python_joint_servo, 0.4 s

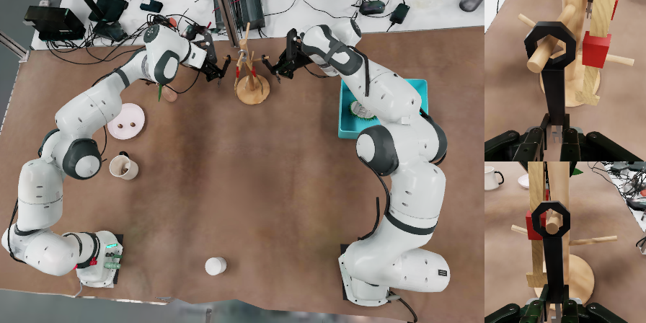R joints -6 49 27 -78 37 129 -102, 724 -195 165, 1 77 -64, 100 -1 1, 18. L joints -21 57 -20 -57 -3 131 48, 715 31 169, 11 -45 -88, -96 -27 1, 17. Camera 31 -244 1247, 27 15 -95, 4 -99 -14
right.servo_j([-0.109, 0.855, 0.467, -1.364, 0.652, 2.247, -1.772])
right.gripper.move(0.018)
left.servo_j([-0.359, 0.991, -0.354, -0.991, -0.057, 2.288, 0.843])
left.gripper.move(0.017)

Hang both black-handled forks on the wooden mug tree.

right.servo_j([-0.086, 0.874, 0.461, -1.338, 0.646, 2.253, -1.747])
right.gripper.move(0.000)
left.servo_j([-0.386, 1.038, -0.345, -0.916, -0.047, 2.270, 0.828])
left.gripper.move(0.000)
